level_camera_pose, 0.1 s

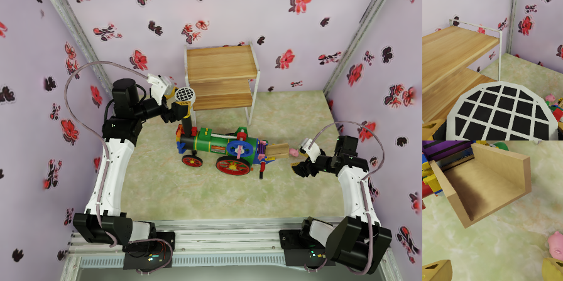R 324 801 402, -53 68 51, 66 -4 75, 60. L -104 541 497, 80 21 56, 58 -1 -82, 66. Camera 961, -2 85 53, 100 2 0
R581700350447568551566496575060 L474635374580521556558499418066

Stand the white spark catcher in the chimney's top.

R581700350447568551566496575061 L472641375581524554556495417060
